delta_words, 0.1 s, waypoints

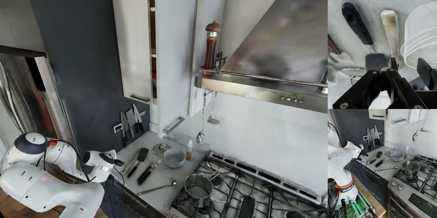R -326 895 907, 35 72 60, -87 1 49, 37. Camera 988, 0 44 90, 100 0 0

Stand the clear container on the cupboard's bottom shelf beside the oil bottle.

R right 4 down 25 away 10 cw 1 open 1
